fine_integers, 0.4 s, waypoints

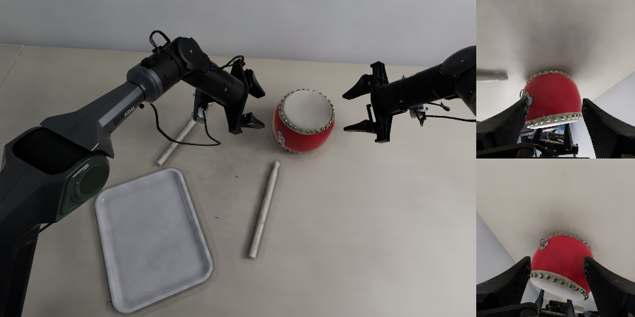R 500 -238 99, 23 53 -81, -95 -5 -31, 68. L 493 -30 96, 16 -65 -74, 98 4 18, 70. Camera 82 -23 619, 47 4 -88, 9 -100 0
50047,-23806,9852,-19165,16634,2447,6837,49298,-3039,9551,17710,17203,-4818,7032

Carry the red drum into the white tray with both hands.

50487,-23829,9710,-18908,16784,2863,6758,49477,-3971,9561,17438,17259,-5400,6910
